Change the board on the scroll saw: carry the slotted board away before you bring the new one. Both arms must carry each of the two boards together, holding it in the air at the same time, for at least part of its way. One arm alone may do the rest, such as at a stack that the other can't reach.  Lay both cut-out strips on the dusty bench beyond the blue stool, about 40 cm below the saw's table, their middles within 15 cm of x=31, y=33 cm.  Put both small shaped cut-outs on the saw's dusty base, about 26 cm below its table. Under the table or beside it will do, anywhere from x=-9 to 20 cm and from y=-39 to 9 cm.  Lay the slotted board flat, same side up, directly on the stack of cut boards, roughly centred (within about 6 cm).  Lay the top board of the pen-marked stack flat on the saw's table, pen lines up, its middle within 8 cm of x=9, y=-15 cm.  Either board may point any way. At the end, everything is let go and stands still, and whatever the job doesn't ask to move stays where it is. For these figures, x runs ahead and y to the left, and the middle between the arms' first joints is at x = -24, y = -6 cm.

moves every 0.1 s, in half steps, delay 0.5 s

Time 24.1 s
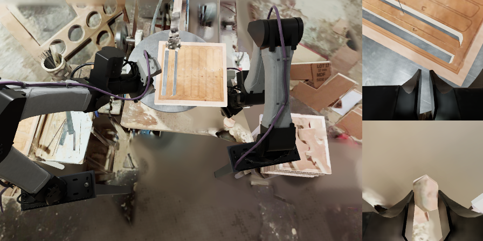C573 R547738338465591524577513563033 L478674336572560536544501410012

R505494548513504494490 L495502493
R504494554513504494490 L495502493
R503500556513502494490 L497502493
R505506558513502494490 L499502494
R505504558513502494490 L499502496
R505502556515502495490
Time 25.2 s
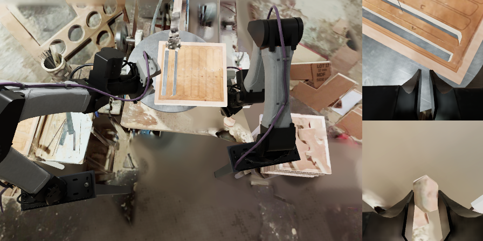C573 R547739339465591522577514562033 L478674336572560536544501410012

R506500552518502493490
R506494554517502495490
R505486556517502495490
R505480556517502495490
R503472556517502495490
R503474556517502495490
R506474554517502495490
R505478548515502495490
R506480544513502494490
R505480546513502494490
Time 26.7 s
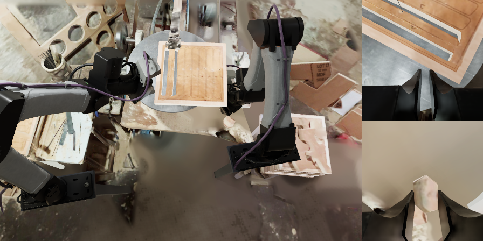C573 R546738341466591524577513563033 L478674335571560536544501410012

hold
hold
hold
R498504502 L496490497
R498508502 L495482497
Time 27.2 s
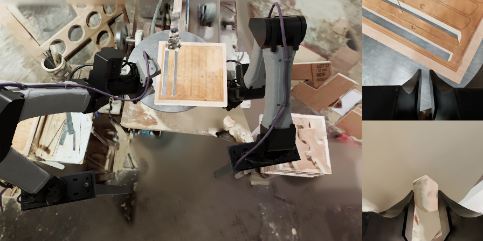C573 R547736346468590529578507563033 L478674335571560536544501410012

R500518500 L485460491
R501528496 L478440488
R500532488 L472410488511502498500
R502538480 L469392490519504498500
R502530478496500501518 L484400487535506507540
R501520484498500502518 L495418483548506516540
R505498487500502502516 L517450485566502527540
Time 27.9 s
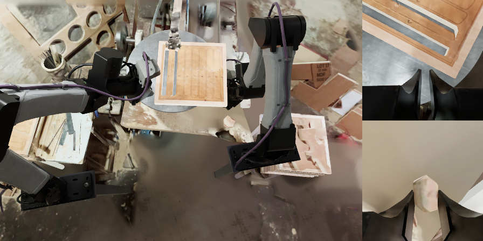C573 R547736348468590530578506563033 L476674333570563533544498410012

R507482485 L535468489583500535521
R517452477495504507508 L544468505597494535514
R523424476491506513508 L548448524610488532500
R531418469478514528505 L550424534617482525500
R527428454465518544500 L551418532620480524500
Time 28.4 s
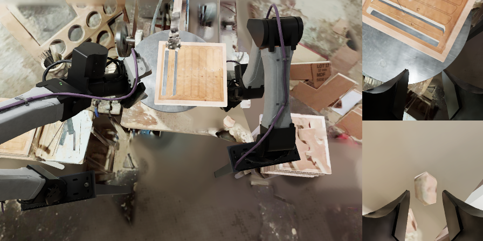C573 R547738347468590529578507563049 L472658327568562539541511410054

R516438432453522564500 L545416519616474523500
R497436422450524578500 L539406508612470520500
R475410422454526591500 L530400504598468511500
R460382425460528598500 L520398502583468502500
R448356433465534603500 L508402510561470490500
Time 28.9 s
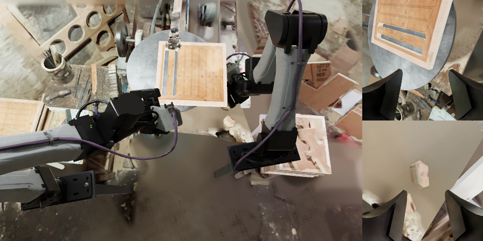C573 R553726348466589530582512556058 L484660317557556560520562424071

R445342440469538606500 L504410513542474482500
R439336447471542606500 L499422514527480477500
R439334455469544604500 L500440512519484477500
R433342468473540595500 L502454509514488480500
R432352483475538587500 L505460507512490480500
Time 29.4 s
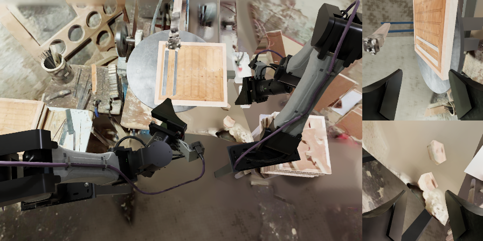C573 R559713340438575522578556529058 L493658312547528584499595468071

R438378494481532568500 L505462505510492482500
R443404499483526554500 L505468503508494481500
R460432504488518538500 L504474503505496485500
R476452508490514529500 L504482503503498486500
R488468508491514523500 L504488501502500490500
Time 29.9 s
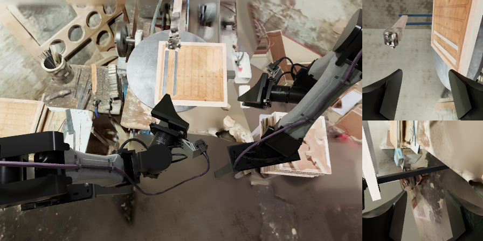C573 R552689332414540531542591502058 L492651314541517589502598480071

R491472504492512519500 L502494500
R491476502493510517500
R491478502495510515500
R494482501495508513500
R496486501496506509500 L500504500
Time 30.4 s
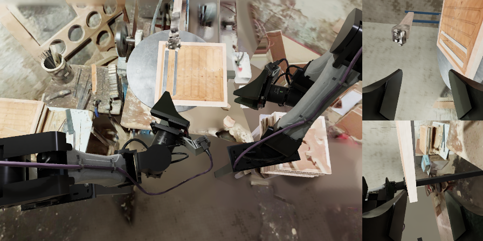C573 R545678332410524536524597495058 L493647315539512591509598484071

R498492502499502506500 L500504500
R498496498 L500504500
R499498496 L500504500
L500504500
L500504498
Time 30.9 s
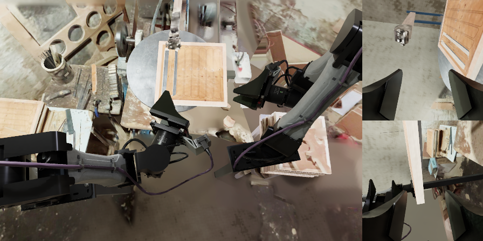C573 R544676332410520539518598492058 L493646315539510591511598485071

R500504500 L500504498
R502506500 L500504500
R502506500 L500504500
R502506500 L500504500
R500504500 L500504498
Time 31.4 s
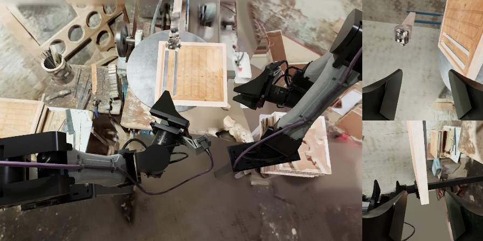C573 R544674332410517540515598490058 L493646315539510591511598485071

R498504498 L500504500
hold
hold
hold
hold
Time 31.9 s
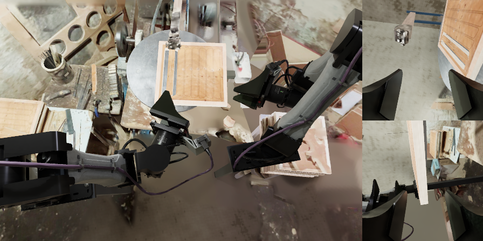C573 R544675332410517540516598492058 L493646315539510591511598485071

hold
R494502501
R487502504
R478502508
R475498515
R480494529511504496500
R484492538513506496500
R488492542515506497500
R489490545517506497500
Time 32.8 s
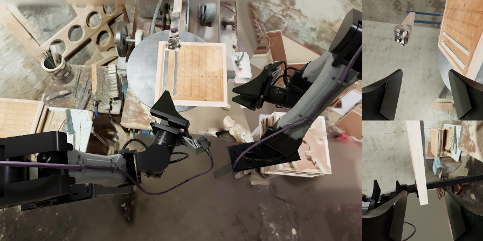C573 R542676331409518538514598488058 L493647315539510591511598484071

R491486547519504498500
R491482547521504498500
R491482547523504496500
R488482540521502498500
R491486535519502498500
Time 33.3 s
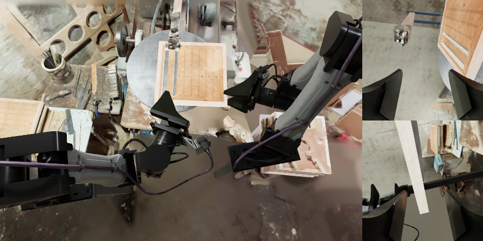C573 R535677330409521537515597482058 L493647315539510591511598484071

R496488532517502495500
R501490527518504493500
R502492521516504493500
R503496515514504493500
R502496513514502493500
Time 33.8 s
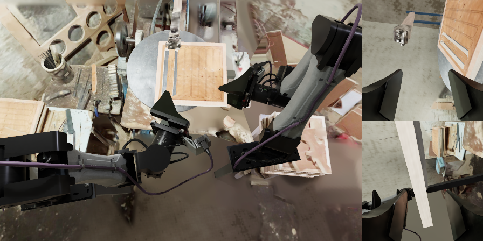C573 R532676334409519538513598482058 L493647315539510591511598484071

R502498513513502494500
R502498511513500494500
R502498509511500496500
R501498506509500496500
R501498504507500497500
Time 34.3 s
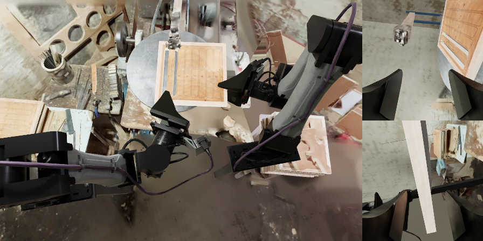C573 R531675336410518539513598484058 L493647315539510591511598484071

hold
hold
hold
hold
R500498500502500500460
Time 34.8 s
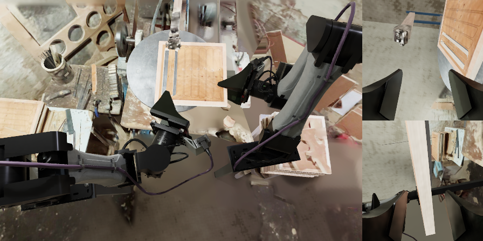C573 R531675337410518540515598488058 L493647315539510591511598484071

R500498500500500500460
R500498500500500500460
R500498500500500500481
R500498500500500500481
R500498500500500500481
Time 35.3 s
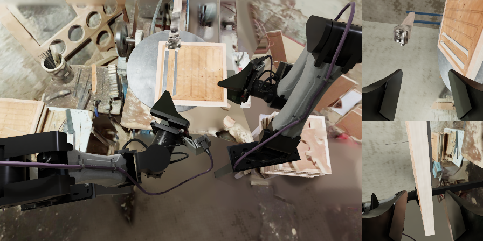C573 R531675338410518540515598489050 L493647315539510591511598484071

hold
R500496500
R500486500
R500476500
R500460500
R500450498493500503490
R499436496489500504484
R498430491485500505485
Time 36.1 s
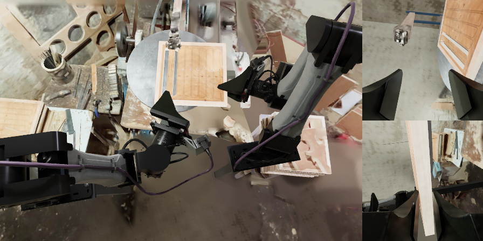C573 R531675338410518541516598490020 L493647315539510591511598484071

R498424489484500507486
R496416489484498509486
R492412490487494516490
R490410498488492518490
R487422502486490520490
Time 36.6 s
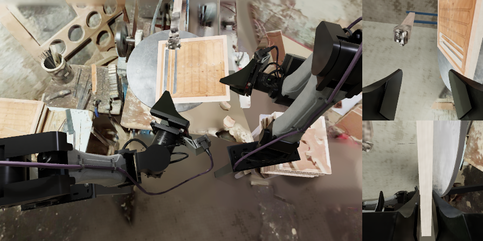C573 R532665339411518542518598496015 L493647315539510591511598484071

R485430505486490520490
R484440509490490518490
R484448509492492519490
R489452512499492516490
R493452515506492513490
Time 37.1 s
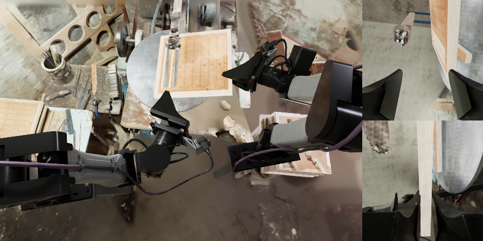C573 R532654338414523545520597489014 L493647315539510591511598484071

R495454513512490513490
R496456511516490511490
R496456509518488510490
R496458507516488509490
R497460505516488509490
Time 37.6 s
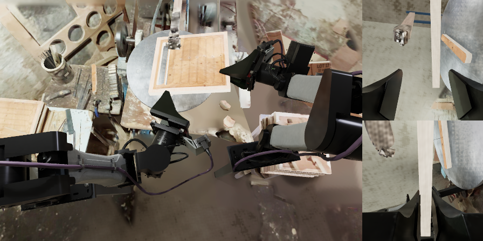C573 R529651338413525542515596475014 L493647315539510591511598484071

R497460505516488509490
R495464503515488509490
R495472497511488508490
R495484493507492507490
R498492491501494504490
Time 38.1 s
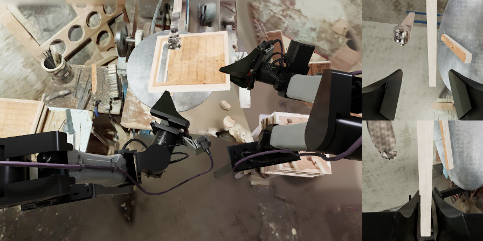C573 R529650339413524543514596474014 L493647315539510591511598484071

R499500494
R501506496
R500506498
R500508500
R500508500
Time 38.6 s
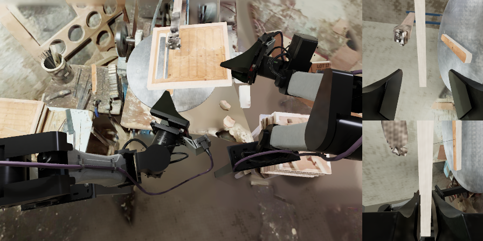C573 R529645341411518541512598482014 L493647315539510591511598484071

R502506500
R502506500
R502504502
R501504504
R501502504
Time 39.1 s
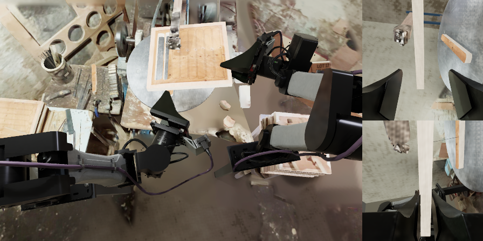C573 R529644340410517539511598483014 L493647315539510591511598484071

R501502504
R501500504
hold
hold
hold
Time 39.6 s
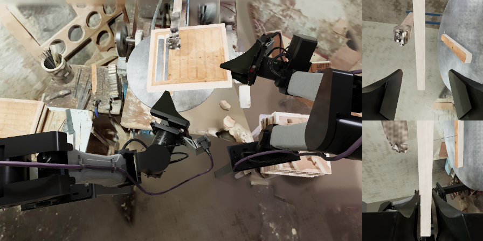C573 R528645340410517539511598481014 L493647315539510591511598484071

hold
hold
hold
L508500512498496502500
L516498523498492502500
L528500542496492501500
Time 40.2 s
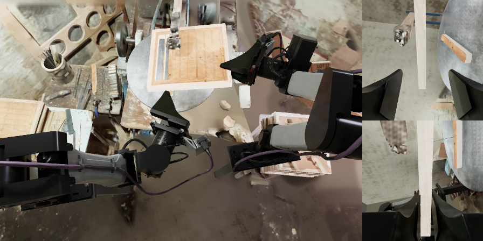C573 R529645340410518540511598481014 L493647315539510591511598484071

L535496560496490497500
L530498565497494495500
L529502559
L526500544
L526496532
L521490518
